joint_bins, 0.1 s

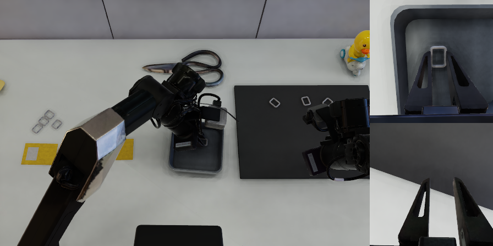R joints 5 93 -58 36 7 -15, 277 -288 72, 31 13 -94, 35 -94 -1, 27. L joints -40 141 -121 53 -25 49, 334 -39 19, -5 -48 -87, -100 7 2, 18. Camera -14 -11 855, 42 1 -91, 2 -100 0

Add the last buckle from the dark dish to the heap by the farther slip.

128 128 128 128 128 128 69 128 126 126 127 128 128 0
